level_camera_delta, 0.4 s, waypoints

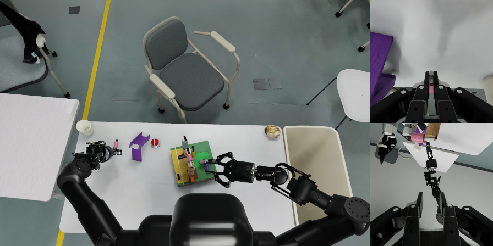R 91 990 252, -91 36 22, -13 25 -96, 30. L -371 1280 414, 5 91 41, -100 3 5, 8. Camera 1372, 0 91 41, 100 0 0

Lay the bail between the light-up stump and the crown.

R418550503519479463501 L529374449481545489492
